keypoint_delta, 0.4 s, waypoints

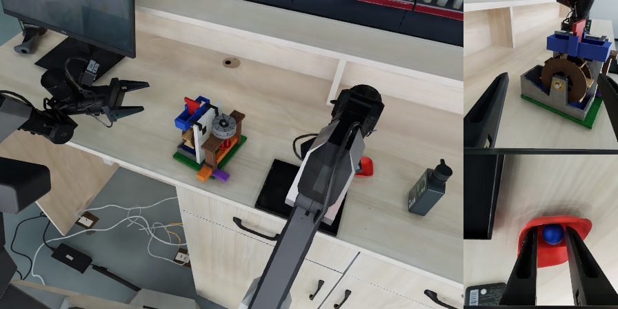R 296 684 528, 27 94 20, 2 -21 98, 22. L -208 566 634, 99 -17 -1, -1 -1 -100, 80. Camera 704, 1 78 63, 100 -2 0

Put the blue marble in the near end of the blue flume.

R502504500502499505502500496 L500500500500500496500500505
